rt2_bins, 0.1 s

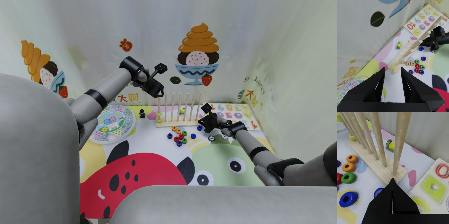R 617 -113 23, 56 58 -59, 72 -69 0, 0. L 637 110 217, 40 -41 -82, -71 -71 0, 39. Base. Camera 64 58 682, 69 1 -72, 1 -100 0

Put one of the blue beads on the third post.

0 128 128 128 128 128 128 255 128 128 128 128 128 128 134 128 128 128
